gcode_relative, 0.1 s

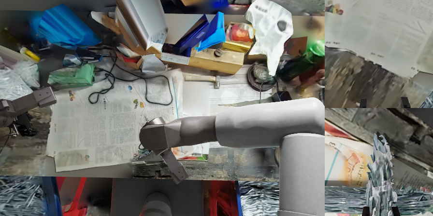R 277 -4 59, 0 0 -100, -52 85 0, 28. L 319 409 162, 0 0 -100, -87 -49 0, 44. Camera 219 -18 932, 21 1 -98, 3 -100 0

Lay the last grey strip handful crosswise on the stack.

T1 G91 G1 X0.3 Y-0.1 Z-1.0 A0.0 B0.0 C0.0 S0.2
T2 G91 G1 X0.0 Y0.0 Z0.0 A0.0 B0.0 C0.0 S45.8
